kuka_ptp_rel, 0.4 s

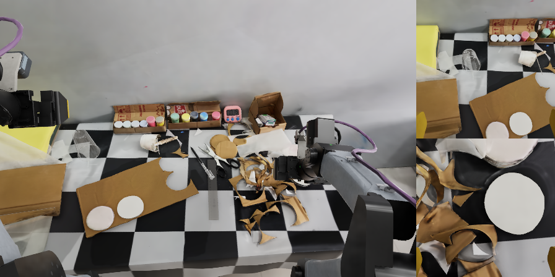R joints -11 76 44 -31 -1 -2, 298 -285 81, 45 -6 -89, -15 -99 0, 91. L joints 26 78 104 -76 18 19, 300 317 361, 69 -2 -72, -1 -100 1, 93. Camera -110 2 723, 66 -5 -75, -7 -100 0

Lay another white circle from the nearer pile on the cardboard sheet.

R: PTP_REL {A1 -3.25, A2 2.93, A3 -0.27, A4 2.97, A5 -1.29, A6 -2.00}
R: GRIP(91.7)
